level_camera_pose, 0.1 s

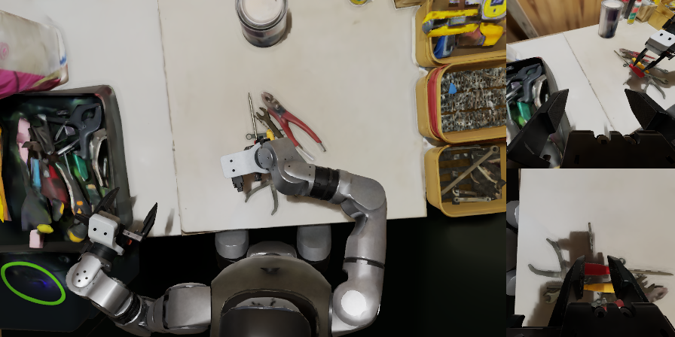R -64 816 -61, -42 90 -13, -24 3 97, 31. L -285 693 -130, 31 59 75, 93 -3 -36, 82. Camera 874, -6 99 -9, 100 6 0
R484704235458590487476503597031 L429673217531559575593497464082

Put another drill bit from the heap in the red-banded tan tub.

R482704234458590487472501596032
